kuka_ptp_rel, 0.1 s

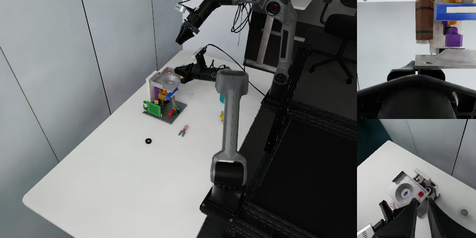R joints 2 101 -88 45 61 -56, 433 -161 308, 37 63 -68, 70 -67 -24, 15. L joints -63 143 -102 -85 -65 56, 415 -116 190, 98 2 -19, -2 100 1, 4. Camera -106 758 851, 37 -63 -69, -86 -51 0

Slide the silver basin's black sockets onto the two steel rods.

R: GRIP(15.6)
L: PTP_REL {A1 0.11, A2 -0.19, A3 -0.14, A4 -0.40, A5 0.35, A6 0.39}
L: GRIP(0.0)
